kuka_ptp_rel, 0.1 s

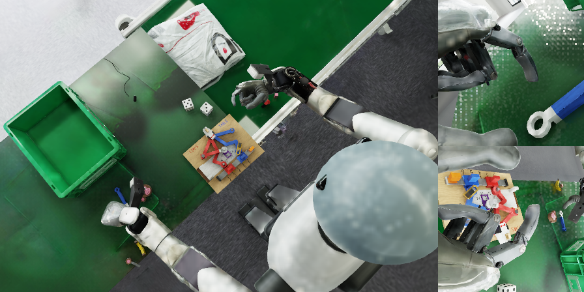R joints -40 -10 17 -56 -31 56 14, 434 -110 266, -47 87 15, 83 49 -26, 39, tips 94 96 105, 39 150 136, 15 103 70, -4 109 76, -20 105 68. L joints -36 16 -1 -52 -70 -30 25, 483 472 53, -10 15 -98, -81 -59 -1, 51, tips 97 -99 97, 41 -158 135, 15 -102 70, -3 -112 70, -17 -107 70. Camera 246 168 1236, 14 -12 -98, -68 -73 -1

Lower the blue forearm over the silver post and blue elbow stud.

R: GRIP(43.4)
L: GRIP(54.2)
